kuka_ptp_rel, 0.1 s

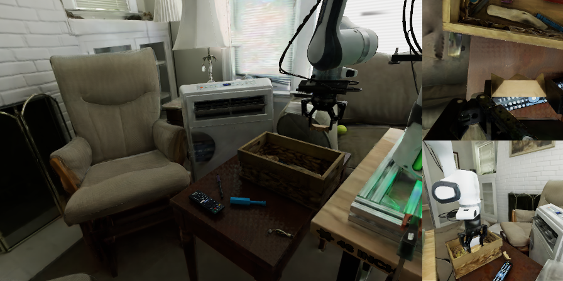R joints -17 12 -4 -166 7 177 52, 304 -127 170, -1 0 -100, 98 21 -1, 61. Camera -13 666 512, 68 -59 -43, -68 -73 -7

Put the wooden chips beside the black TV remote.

PTP_REL {A1 -1.57, A2 2.81, A3 0.30, A4 1.06, A5 -1.20, A6 1.60, A7 -0.48}
GRIP(21.0)
